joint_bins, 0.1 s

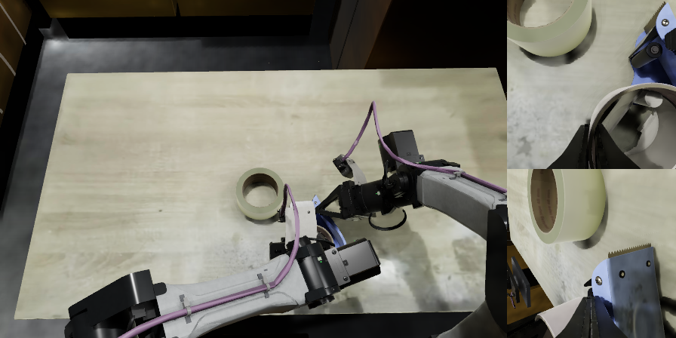R joints 7 105 52 -29 -51 1, 291 -144 67, -1 78 -63, 17 -62 -77, 0. L joints -71 124 93 -52 -29 -72, 217 -78 79, 49 4 -87, 5 -100 -2, 4. Camera 57 -1 818, 40 -1 -92, -2 -100 0

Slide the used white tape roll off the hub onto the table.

128 128 128 128 128 128 0 128 128 131 124 128 127 0
